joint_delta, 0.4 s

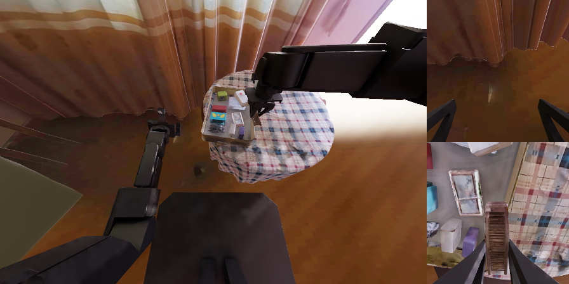R joints -83 30 96 -107 -101 -72 70, 531 -129 84, -1 -1 -100, 7 -100 1, 25. L joints 7 -8 -1 87 1 1 -34, 616 265 -82, 86 8 -51, 1 -99 -14, 99. Torso joints 240. Base. Camera 219 28 418, 50 0 -87, 0 -100 0

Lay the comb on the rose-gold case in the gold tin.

R497438509585472535473488 B500500501
